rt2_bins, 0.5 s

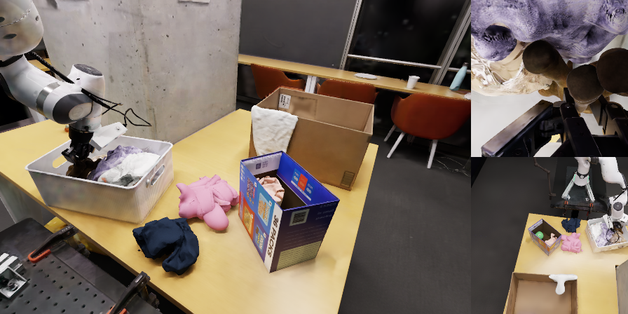R 518 374 143, -13 34 -93, -94 -35 0, 25. Camera 186 -432 626, 74 43 -52, 53 -85 5

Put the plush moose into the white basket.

0 128 127 128 128 128 128 254
